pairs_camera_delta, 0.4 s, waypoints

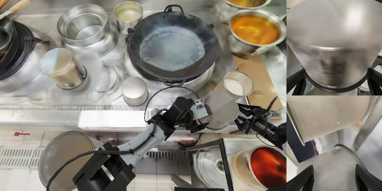R 410 67 596, -41 -51 75, 13 79 61, 61. L 257 83 599, 89 -5 45, 26 87 -41, 86. Camera 709, -5 -42 -91

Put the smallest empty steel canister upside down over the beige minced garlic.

R: position x=-33 y=+5 z=-2 rotation rx=-2.2 ry=-10.0 rz=+0.5 grip=+1 | L: position x=+17 y=+2 z=-28 rotation rx=+2.8 ry=+5.7 rz=+1.0 grip=-8
